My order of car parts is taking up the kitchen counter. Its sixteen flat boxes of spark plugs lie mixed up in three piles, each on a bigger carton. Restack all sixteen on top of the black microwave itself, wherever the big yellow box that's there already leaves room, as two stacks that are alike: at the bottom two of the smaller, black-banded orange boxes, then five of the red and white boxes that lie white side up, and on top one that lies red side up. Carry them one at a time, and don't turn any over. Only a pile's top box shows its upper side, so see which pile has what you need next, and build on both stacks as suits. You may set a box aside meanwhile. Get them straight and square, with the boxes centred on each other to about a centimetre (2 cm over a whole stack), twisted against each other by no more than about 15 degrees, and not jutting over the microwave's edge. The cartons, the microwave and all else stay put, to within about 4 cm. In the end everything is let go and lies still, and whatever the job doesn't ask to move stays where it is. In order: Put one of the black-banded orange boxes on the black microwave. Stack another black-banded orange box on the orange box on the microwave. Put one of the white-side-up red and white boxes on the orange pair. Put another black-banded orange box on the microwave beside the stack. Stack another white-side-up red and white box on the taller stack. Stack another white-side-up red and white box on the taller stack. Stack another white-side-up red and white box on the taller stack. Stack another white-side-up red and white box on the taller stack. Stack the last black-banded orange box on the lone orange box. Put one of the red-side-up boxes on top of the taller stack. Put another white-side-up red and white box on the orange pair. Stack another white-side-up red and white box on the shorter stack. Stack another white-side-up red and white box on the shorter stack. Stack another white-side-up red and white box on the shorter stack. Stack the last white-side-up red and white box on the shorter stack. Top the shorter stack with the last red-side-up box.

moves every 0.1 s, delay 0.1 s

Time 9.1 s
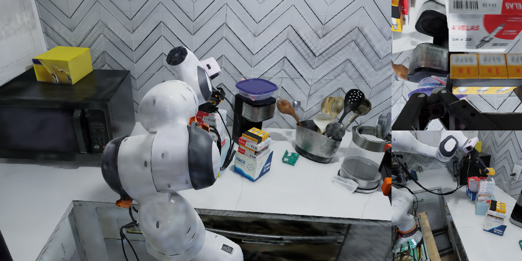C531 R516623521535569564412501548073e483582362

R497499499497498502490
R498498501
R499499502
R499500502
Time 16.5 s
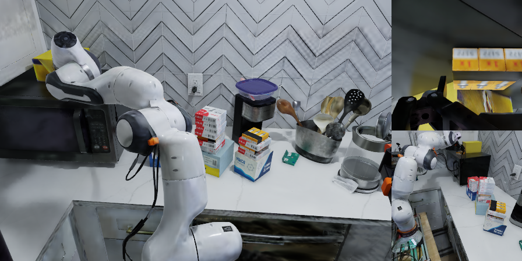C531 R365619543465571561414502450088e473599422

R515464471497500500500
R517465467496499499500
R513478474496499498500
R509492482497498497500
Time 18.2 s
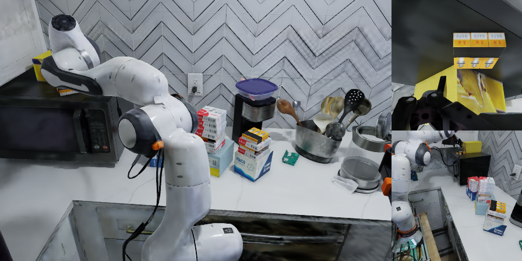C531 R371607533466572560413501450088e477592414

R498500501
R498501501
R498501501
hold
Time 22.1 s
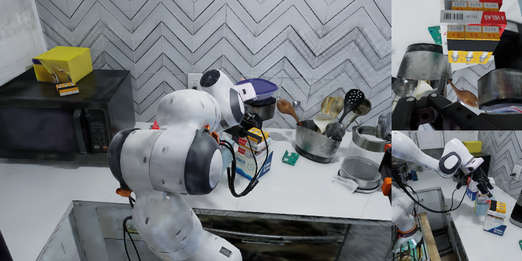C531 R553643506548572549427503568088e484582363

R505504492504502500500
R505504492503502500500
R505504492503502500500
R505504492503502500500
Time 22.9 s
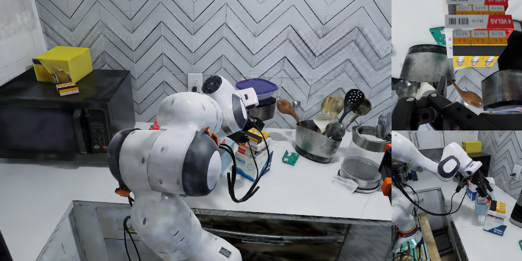C531 R554644504549571551428500569088e483582363

hold
hold
hold
hold
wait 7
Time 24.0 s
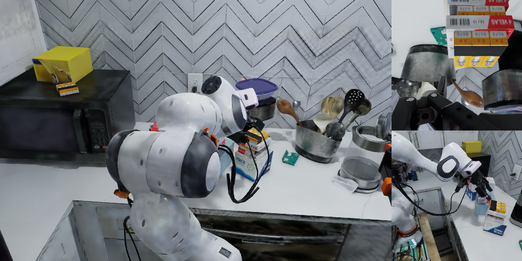C531 R554644504549571551428500569088e483582362

R500499502
R500498501
R500498501
R506508508
R512518514
R519530521
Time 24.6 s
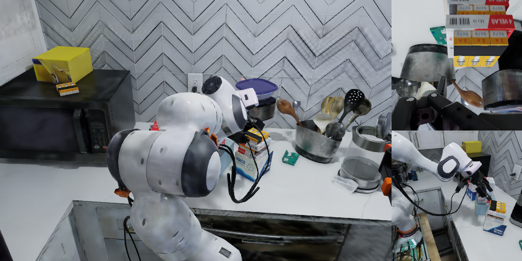C531 R555645504549570551428500569088e484582364

R523537527
R519537525
R514533522
R507525515
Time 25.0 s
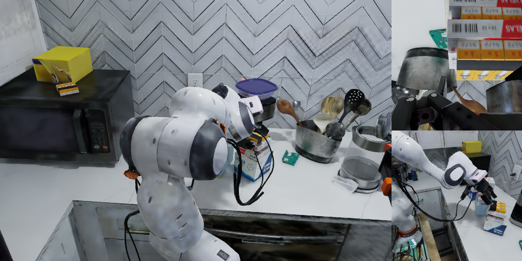C531 R561655510549571551428501569088e488580374

R503517510
R500509506
R499503503
R498499501501501500460
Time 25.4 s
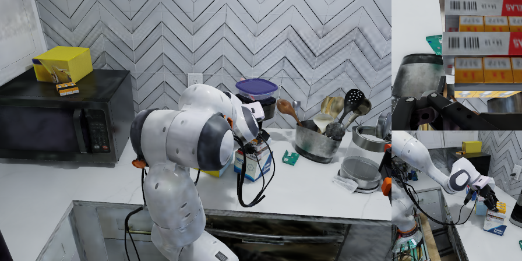C531 R563661512549571551428501569088e491580380

R497497500501501500460
R496494499500501500460
R496492498500501500460
R494482495500501500460
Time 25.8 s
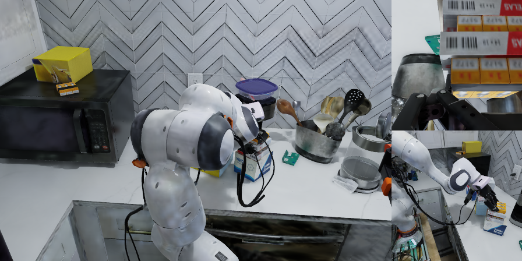C531 R563661513549571551428500569074e491580380

R492471493500501500460
R490458490499500500460
R488449487
R489459487
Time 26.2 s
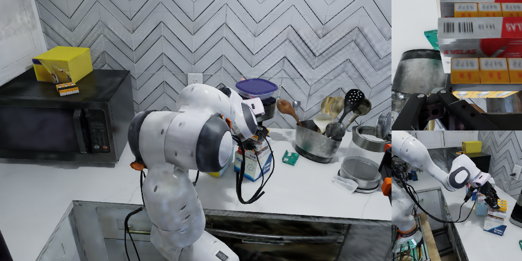C531 R562655513549571551428499569074e490580377

R490473488
R492488489
R494496491
R495498493
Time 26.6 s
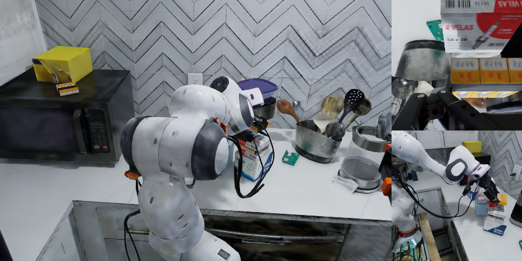C531 R561647512550570551428500570074e488580372

R497499495
R498500496
R499500497
R499501498
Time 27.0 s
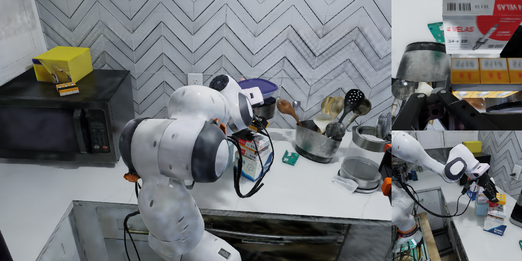C531 R560646510549571550428500569074e487581371

hold
hold
hold
hold
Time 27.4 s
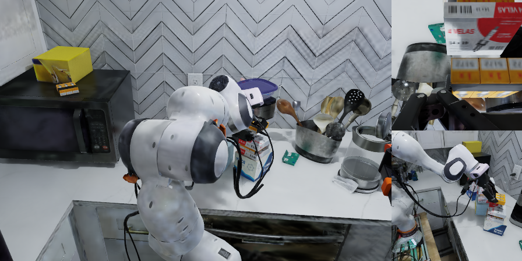C531 R560647510549571550428501569074e487581370

hold
R486487499501497500490
R472474498501493500490
R450459497500488499490
R434449495500484499490
R421448497500482499490
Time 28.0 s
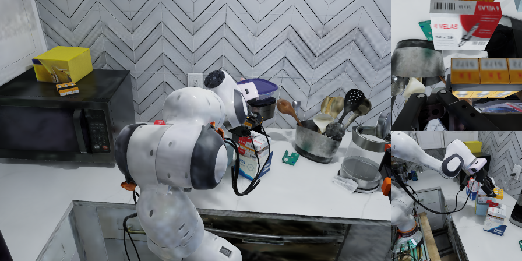C531 R550640510544571554423500563074e486581365

R416451499500481499490
R415458504499481499490
R415463508499481499490
R415468513499481499490
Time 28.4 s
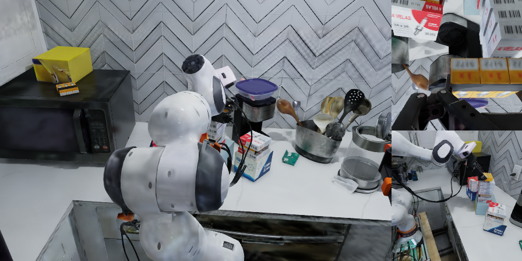C531 R527627510534571562413500549074e486584353

R413471517499481499490
R412474521499482499490
R411476523498482499490
R409479527498482499490
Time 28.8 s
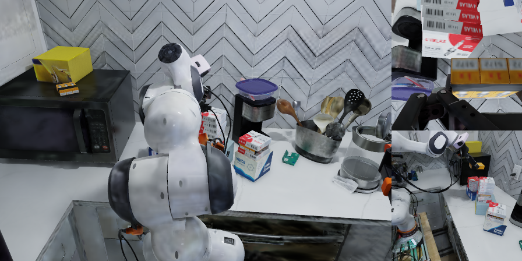C531 R496617512520570568404500528074e489585350

R408482530498481500490
R408485533498481500490
R408487534498481500490
R407488536498481500490
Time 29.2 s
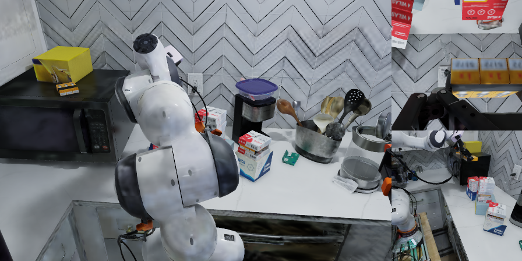C531 R468612516506570571400500508074e491583355

R406489537498481500490
R405491538498481500490
R404492539498481500490
R403494540498481500490
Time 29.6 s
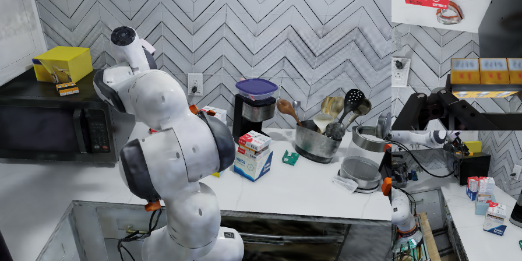C531 R440609522493571570401501488074e490581367

R403495540499481500490
R403497542499481500490
R403498543499481500490
R403500544499481500490
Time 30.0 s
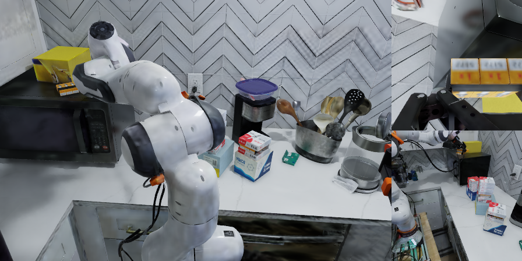C531 R411608527479572567405501468074e487581384

R403501545499481501490
R407504545500486501490
R411506545500491502490
R426508541500496502490
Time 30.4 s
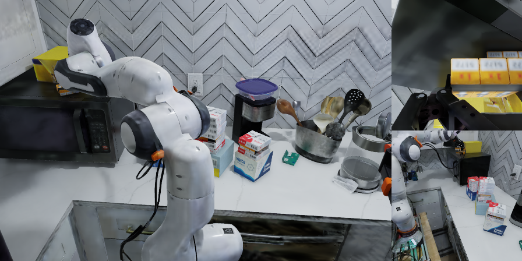C531 R383610534468572561413503451074e481587404

R439508537499500503490
R462513533499502503490
R480517530500504503490
R493513527501504503490
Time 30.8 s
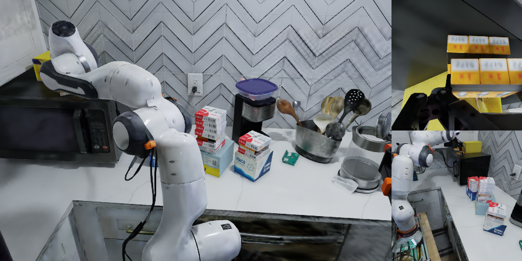C531 R365614538464573558416502446074e472596418

R499507522501505502490
R500500518502504503490
R500497516502504503490
R500497515502504503490
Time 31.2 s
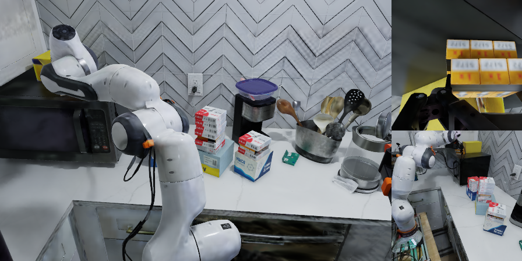C531 R365617541465574558416502446074e470599421

R500498515502504502490
R499500513501503502490
R498501510
R498501506
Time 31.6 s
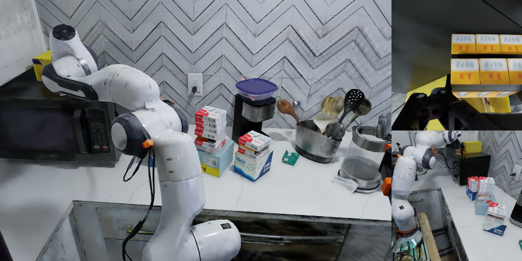C531 R365616543466573560414501449074e470600422

R499499503
hold
R500498499
R501499498
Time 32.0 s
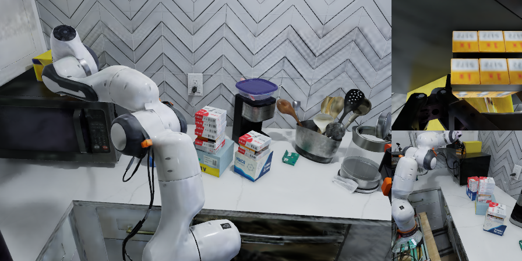C531 R364617545465572560414500449074e469601423

hold
hold
hold
hold
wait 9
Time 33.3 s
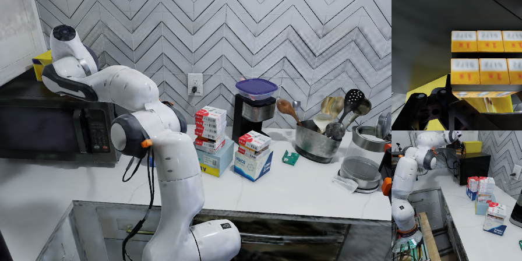C531 R364617545465572560414500449074e469601423

hold
hold
hold
hold
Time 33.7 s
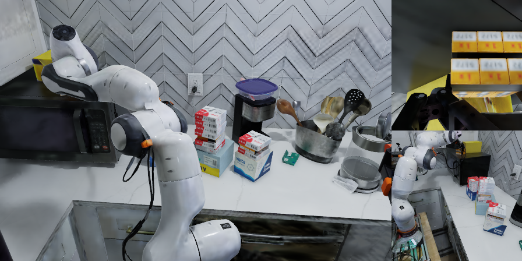C531 R365616544465572560414501449074e469601423

hold
R499503501501500501490
R499505501
R499506501
R500505500
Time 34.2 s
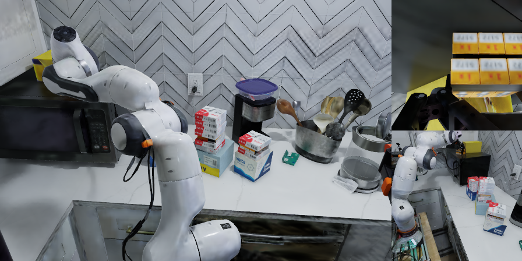C531 R365617544465572560414501449074e469601423

R500503500501501501514
R500501500501501501514
R500501500500501501514
R500501499500501500510
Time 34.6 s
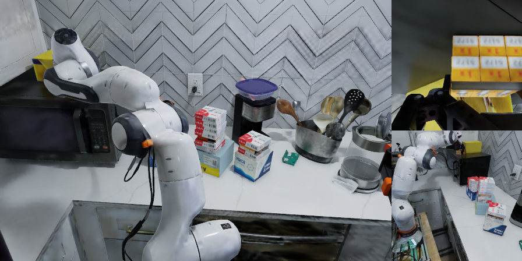C531 R364618545464571561414501449083e470600422

R500503499
R500503500
R500503500
hold
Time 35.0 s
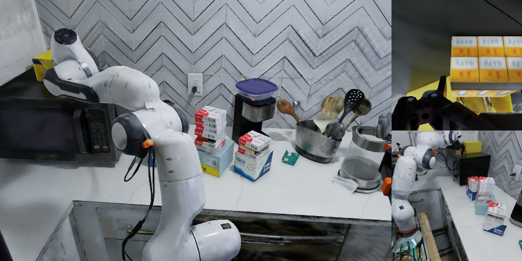C531 R364618544464571561414500449088e470600422

hold
hold
hold
R500497500
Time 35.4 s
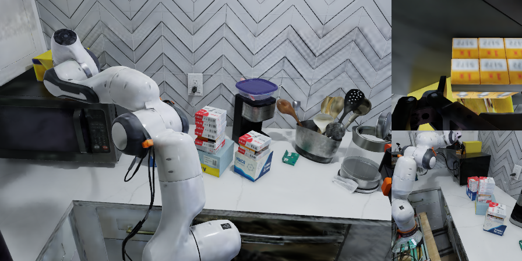C531 R365618545465571561414501449088e470600422

R500495500
R502488496
R504482493
R509471485
R513465478
R529476472496500496500
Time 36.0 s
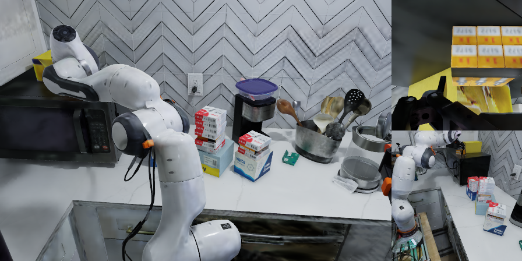C531 R365614544464570562414501450088e470599421

R543492467494500492500
R564508463493500487500
R579518460492500483500
R590523458491500480500
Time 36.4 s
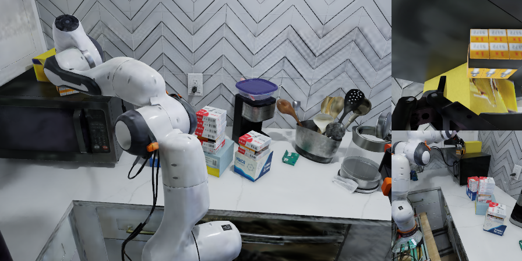C531 R377607537470573562412505452088e476591412

R595525457491500479500
R597525459491500479500
R597525461491500480500
R596525464491500480500
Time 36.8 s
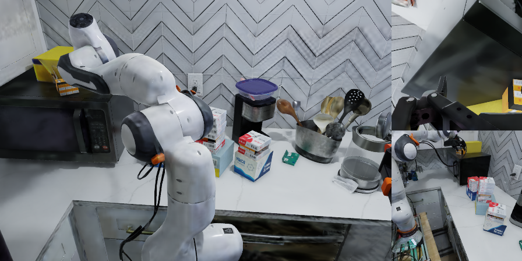C531 R401612530485580558413517454088e483584399

R595525465491499481500
R592525467491499481500
R591524468491499482500
R589523469491498482500
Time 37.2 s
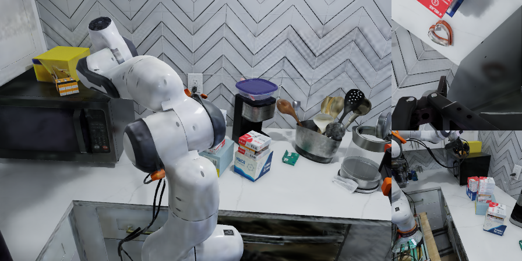C531 R435619522505586551416532455088e489581383

R589522471492498481500
R589521474492498480500
R589521475492499480500
R589521476492499480500
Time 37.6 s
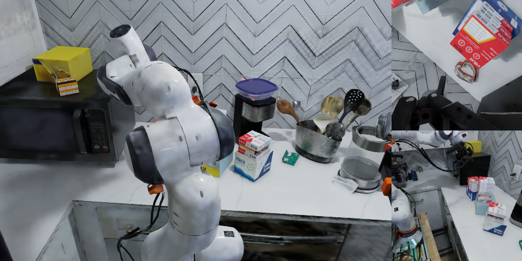C531 R463626516522587545422543455088e491580374

R589520478491499480500
R588519479491498481500
R588518480491498481500
R587518481491498481500
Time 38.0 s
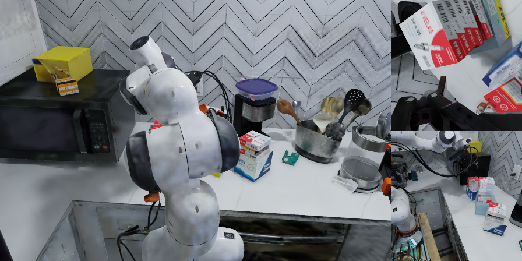C531 R489631511537584539429553454088e493580368

R587517483492498481500
R585517485492498481500
R585517487493498481500
R580516489494497486500
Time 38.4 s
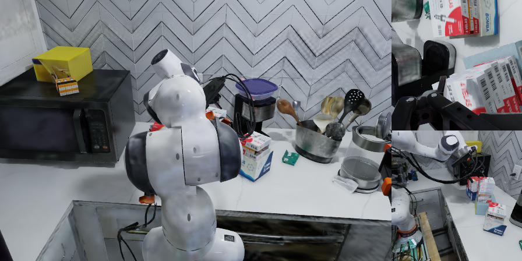C531 R521638505556577530440563451088e493581365

R576515491495497490500
R562511493497496494500
R550507495498496497500
R528503499499495498500
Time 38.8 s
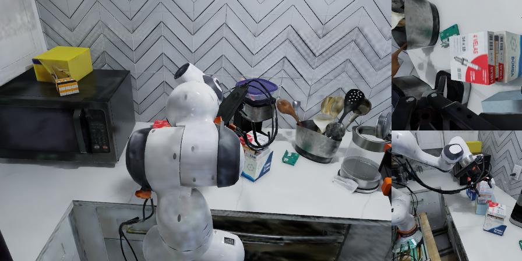C531 R545644500564572526445567449088e493581364

R511498502499495499500
R500496504499496498500
R497495505499496498500
R497495505499496498500
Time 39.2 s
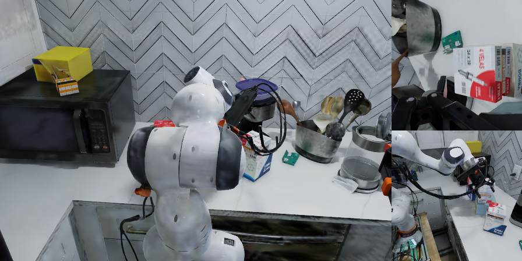C531 R551645499564572527446567449088e494581364

R496495505499496499500
R497496504499497499500
R498497503
R499498502
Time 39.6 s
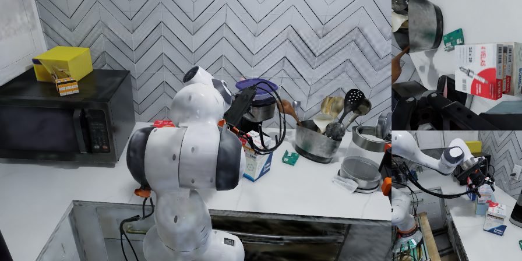C531 R550644500564572528448567447088e494581364

R501498502
R501499501
hold
hold
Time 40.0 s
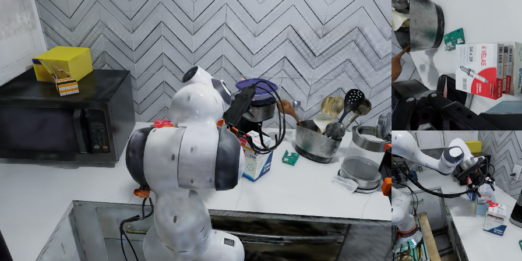C531 R550644500564571528449567446088e493581364

hold
hold
hold
hold
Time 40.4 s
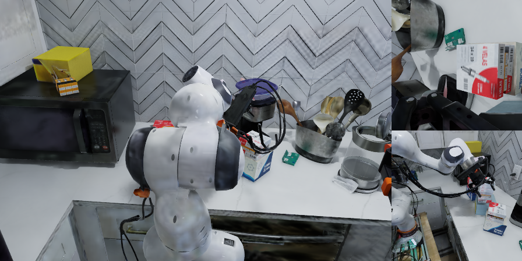C531 R550644500564571529449567447088e493581364

hold
hold
hold
R523505525496500503460
